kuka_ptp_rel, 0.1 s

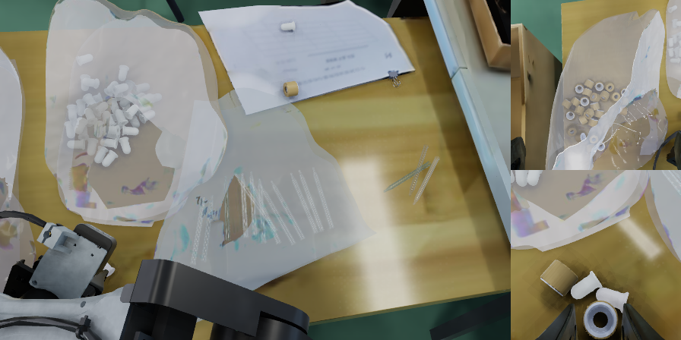R joints 74 128 86 -64 47 112, 217 55 25, 65 -39 -65, -52 -86 -1, 30. L joints 13 77 99 -83 7 11, 279 291 314, 50 -1 -87, -1 -100 0, 98. Camera 9 -5 707, 44 -20 -88, -9 -98 18

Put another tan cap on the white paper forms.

R: PTP_REL {A1 0.22, A2 -0.15, A3 -0.17, A4 0.19, A5 -0.02, A6 0.04}
R: GRIP(29.3)
L: GRIP(98.2)
